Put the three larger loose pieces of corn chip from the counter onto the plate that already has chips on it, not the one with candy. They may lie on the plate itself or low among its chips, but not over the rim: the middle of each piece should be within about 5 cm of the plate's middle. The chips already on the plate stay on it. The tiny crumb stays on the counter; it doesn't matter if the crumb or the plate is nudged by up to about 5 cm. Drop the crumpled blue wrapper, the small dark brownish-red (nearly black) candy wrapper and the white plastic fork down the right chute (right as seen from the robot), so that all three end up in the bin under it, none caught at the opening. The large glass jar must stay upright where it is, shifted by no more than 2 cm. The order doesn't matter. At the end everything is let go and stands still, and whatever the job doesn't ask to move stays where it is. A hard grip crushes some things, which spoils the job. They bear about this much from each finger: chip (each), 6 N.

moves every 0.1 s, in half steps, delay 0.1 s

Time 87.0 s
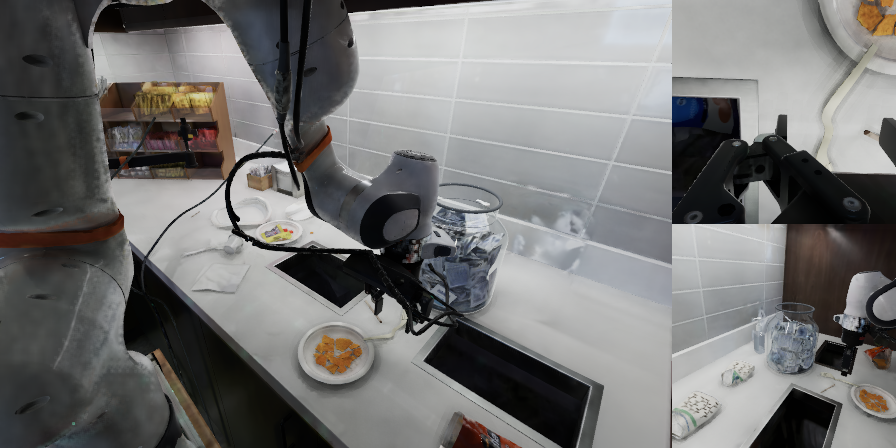C528 R527631374498600499427499569070e462483324

R475494497503558493500
R475494497501558494500
R481494498501542496500
R487492497503526495500
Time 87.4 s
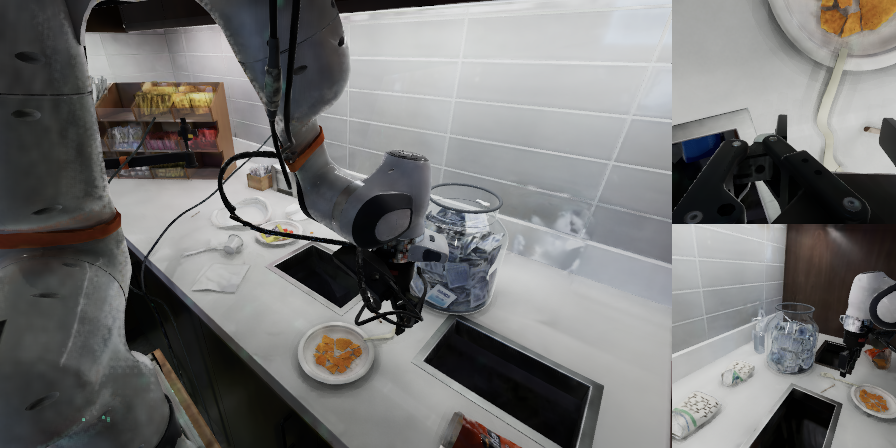C528 R524631374499600499448500586070e460482325

R491492496503514495500
R493494495503508495500
R493494497503506495500
R493494497503504495500
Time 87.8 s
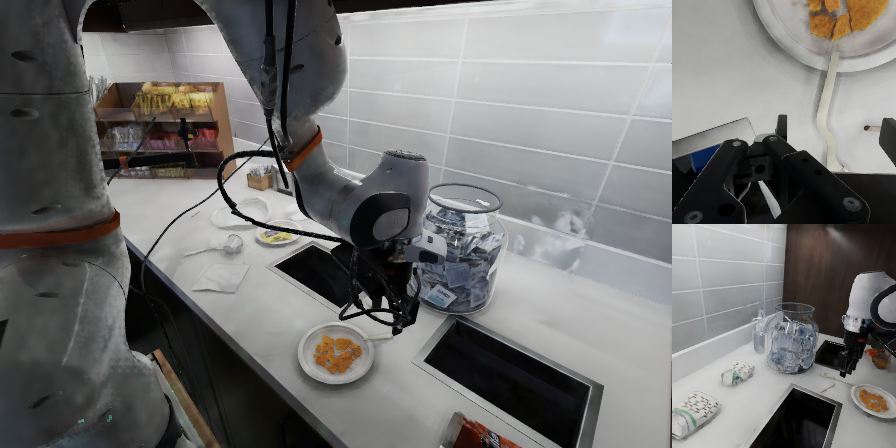C528 R524630374499600499454500589070e460482324

R493494497
R494496499
R496496499
hold
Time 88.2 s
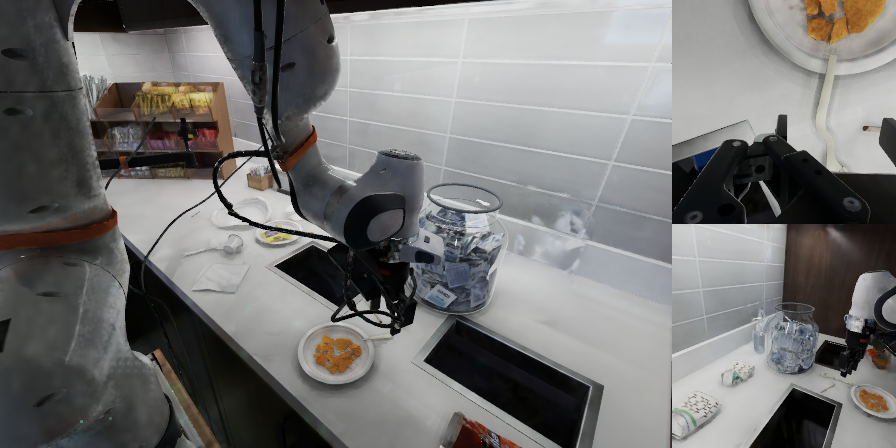C528 R523630373500600500456500590070e458481324

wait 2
R502502502
R502504502
R502504502
R502504502
R502504502
R502504502
R502524502500506500466
